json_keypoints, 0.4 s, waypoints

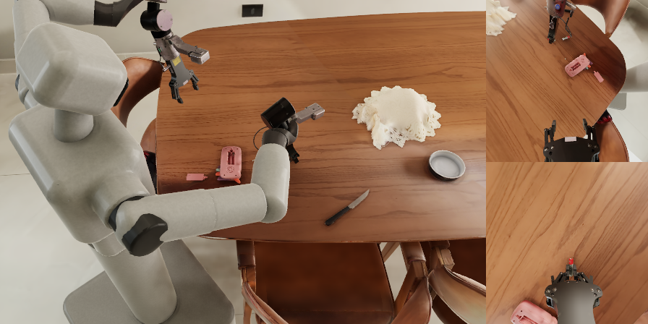R 559 -71 32, 27 -2 -96, -5 -100 1, 9. L 404 264 157, 8 -33 -94, -97 -25 1, 70. Camera -85 -644 1162, 37 46 -81, 78 -62 0
{"right": {"points": [526.4, -68.9, 147.1, 559.6, -56.6, 31.5, 558.1, -85.9, 31.7]}, "left": {"points": [393.7, 303.9, 269.8, 360.1, 252.5, 157.3, 447.0, 275.2, 156.9]}}

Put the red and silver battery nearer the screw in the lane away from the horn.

{"right": {"points": [485.4, -44.6, 175.1, 516.6, -27.6, 60.0, 520.7, -47.1, 60.0]}, "left": {"points": [393.5, 303.8, 269.8, 359.6, 252.4, 157.2, 447.2, 275.2, 156.8]}}
